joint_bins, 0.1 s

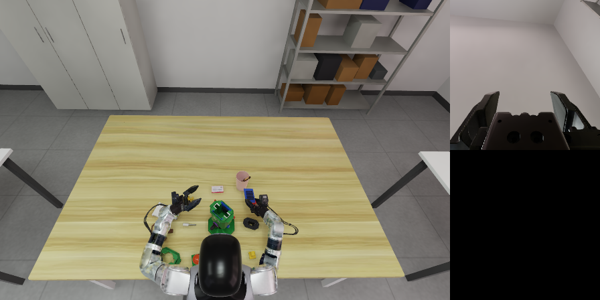R joints -27 -18 -20 -9 28 70 22, 379 -151 140, 79 44 -42, -27 88 40, 55. L joints -27 47 -16 6 -84 -1 -57, 318 98 311, 32 -78 54, 95 23 -22, 68. Camera -130 5 1116, 65 -2 -76, 0 -100 3

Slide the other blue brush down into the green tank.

126 126 132 133 134 118 148 44 125 125 126 127 128 129 124 206
